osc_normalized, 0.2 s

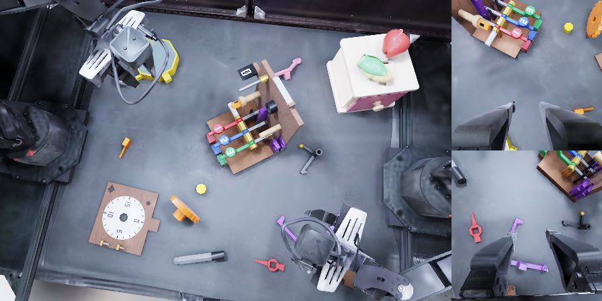R -121 -169 111, 34 48 -81, 93 -28 23, 43. L 124 185 180, -19 -41 -89, -89 46 -2, 27. Camera -128 -18 718, 23 4 -97, 13 -99 -1

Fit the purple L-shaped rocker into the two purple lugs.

[-0.041, -0.075, -0.035, 0.091, 0.029, -0.062, -0.31, -0.028, 0.095, 0.070, 0.041, -0.092, 0.054, 0.14]
